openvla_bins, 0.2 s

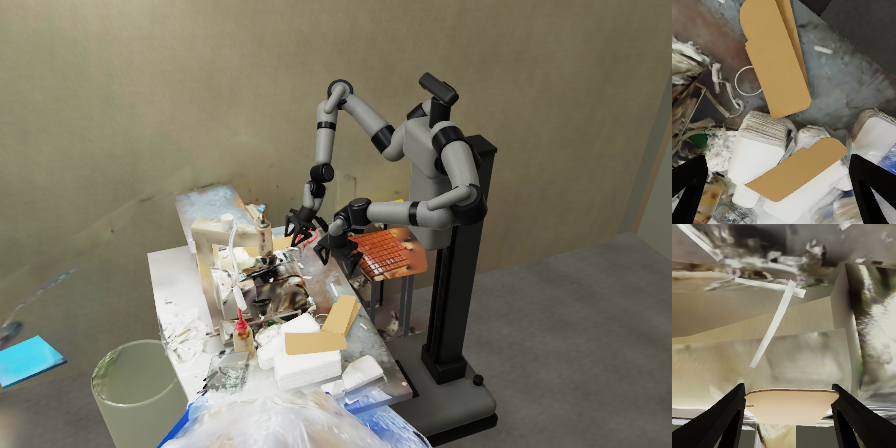R -154 54 2008, -52 81 27, 45 53 -72, 54. L 7 128 1742, 0 82 57, 81 33 -49, 89. Camera 1320, 0 -83 -56

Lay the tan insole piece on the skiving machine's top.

127 128 128 127 128 128 199 128 128 128 128 128 128 255
